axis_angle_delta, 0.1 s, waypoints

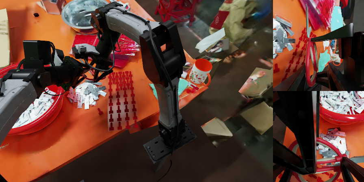R 337 -65 177, -11 65 -75, 99 5 -10, 80. L 331 -41 203, 32 -71 -63, 6 -65 76, 38. Camera -117 -1 706, 47 -27 -84, -49 -87 1

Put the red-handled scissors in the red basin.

right position: 0.0 0.0 0.0; rotation: -0.93 0.29 -0.21 0.5; gripper: 6.2
left position: 0.3 0.1 -1.7; rotation: 0.65 0.44 0.62 1.7; gripper: 0.0
